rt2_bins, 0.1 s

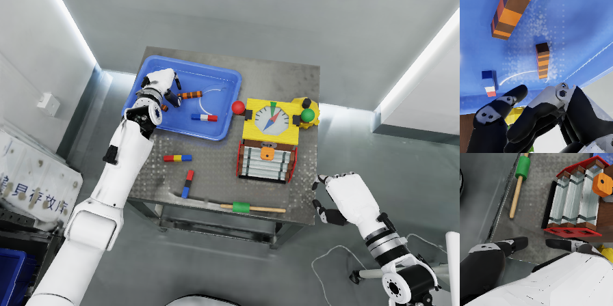R 446 -196 130, 21 56 -80, 85 30 43, 21, tips -5 115 210, -5 154 203, -15 117 145, -33 120 143, -51 125 142. L 706 212 54, 37 -63 -68, 93 32 21, 19, tips 86 105 176, 87 155 180, 74 120 126, 90 120 117, 107 125 111. Camera 220 -48 799, 40 9 -91, 21 -98 0

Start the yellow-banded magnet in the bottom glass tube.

0 128 128 128 128 128 128 188 128 128 128 128 128 128 128 128 128 128 128 128 128 128 128 118 127 131 126 129 126 191 128 128 128 128 128 128 128 128 128 128 128 128 128 128 128
